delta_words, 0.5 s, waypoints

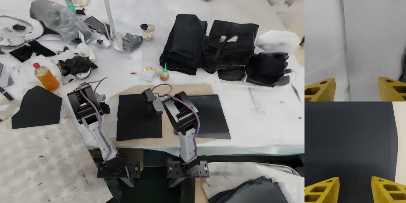R 18 971 504, -3 93 36, 100 1 5, 37. L -289 966 479, 22 98 -1, 98 -22 4, 47. Camera 1009, 1 86 51, 100 -1 0

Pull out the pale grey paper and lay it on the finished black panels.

R right 3 down 3 near 3 tipnear 1 tipright 1 close 1 L close 1
